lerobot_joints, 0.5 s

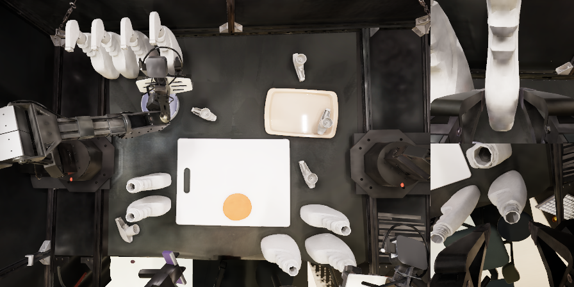R joints 51 -12 7 -1 95 156, -235 -285 259, 3 1 -100, -24 -97 -2, 47. L joints 17 12 37 -94 -62 45, 297 176 103, 91 2 -41, 2 -100 1, 38. Camera 2 -16 856, 7 7 -100, 1 -100 -7
{"right_j1.pos": 50.7, "right_j2.pos": -11.8, "right_j3.pos": 7.3, "right_j4.pos": -0.7, "right_j5.pos": 94.7, "right_j6.pos": 156.0, "right_grip.pos": 81, "left_j1.pos": 17.3, "left_j2.pos": 12.5, "left_j3.pos": 37.3, "left_j4.pos": -93.7, "left_j5.pos": -62.1, "left_j6.pos": 44.6, "left_grip.pos": 66}

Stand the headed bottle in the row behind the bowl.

{"right_j1.pos": 52.2, "right_j2.pos": -11.6, "right_j3.pos": 8.1, "right_j4.pos": 0.4, "right_j5.pos": 93.1, "right_j6.pos": 157.2, "right_grip.pos": 83, "left_j1.pos": 17.5, "left_j2.pos": 14.8, "left_j3.pos": 37.7, "left_j4.pos": -91.8, "left_j5.pos": -61.7, "left_j6.pos": 41.9, "left_grip.pos": 0}
